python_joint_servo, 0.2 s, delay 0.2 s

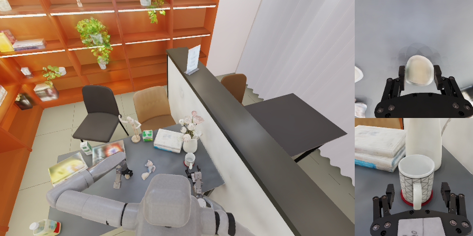R joints -20 49 -45 -132 22 -2 -48, 351 -129 123, 97 17 -16, 17 -98 1, 69. L joints -94 81 115 -113 39 -54 -55, 298 352 38, 0 0 -100, 4 100 0, 42. Camera -97 -16 1176, 66 2 -75, 7 -100 3
right.servo_j([-0.342, 0.855, -0.788, -2.298, 0.384, -0.034, -0.842])
right.gripper.move(0.069)
left.servo_j([-1.635, 1.406, 2.007, -1.976, 0.677, -0.943, -0.960])
left.gripper.move(0.042)

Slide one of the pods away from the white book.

right.gripper.move(0.070)
left.servo_j([-1.629, 1.436, 2.013, -1.960, 0.700, -0.951, -0.933])
left.gripper.move(0.000)
